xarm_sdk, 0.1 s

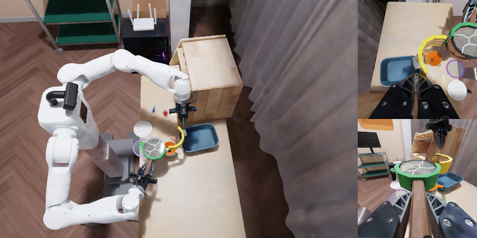R 352 -221 191, 30 88 -37, 94 -33 -1, 24. L 556 -8 269, 1 -38 -93, -100 -2 0, 0. Camera 472 -586 1431, 5 46 -89, 100 -9 1
right.set_servo_cartesian([351.7, -220.6, 191.1, -178.7, -68.3, 69.7])
right.set_gripper_position(235)
left.set_servo_cartesian([555.8, -8.0, 269.1, 179.9, -22.3, -88.7])
left.set_gripper_position(0)

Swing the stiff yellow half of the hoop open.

right.set_servo_cartesian([351.8, -220.7, 191.1, -179.2, -68.3, 70.1])
right.set_gripper_position(0)
left.set_servo_cartesian([541.8, -3.4, 271.0, 188.7, -27.3, -99.7])
left.set_gripper_position(217)
